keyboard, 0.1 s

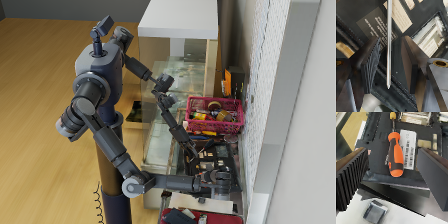R 179 1177 1178, -9 71 70, 98 -4 17, 51. L 139 1243 1414, 52 85 -10, 67 -47 -57, 23. Camera 1308, 0 56 83, 100 0 0

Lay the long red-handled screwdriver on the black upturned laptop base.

L> a4 r13 w4
